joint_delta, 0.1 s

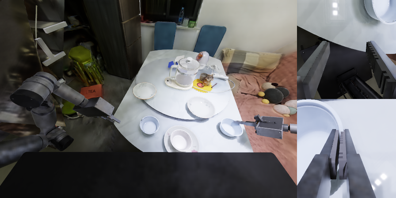R joints 94 -45 -53 -72 82 98 -57, 438 -547 50, 50 57 -65, 55 -79 -26, 2. L joints -122 -83 126 -137 -58 123 -69, 389 171 151, 2 -47 -88, -23 -86 45, 36. Torso joints 533. Base. Head 0 50. Camera 144 0 622, 64 0 -77, 0 -100 0

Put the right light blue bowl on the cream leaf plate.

R502506502491504506514498 L500500500500500500500501 B500500500
